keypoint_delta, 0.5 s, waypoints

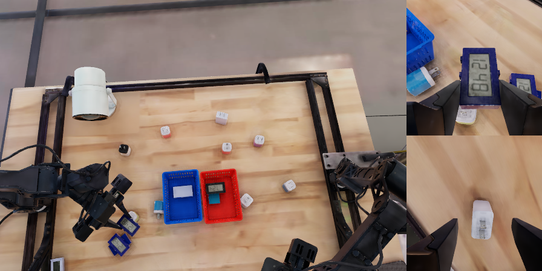R 206 847 -87, -6 100 1, 41 1 91, 47. L -223 849 55, 59 67 -45, -60 -1 -80, 33. Camera 942, 0 94 33, 100 0 0

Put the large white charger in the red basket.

R506503495511503507512499497 L486502514513497516476496461
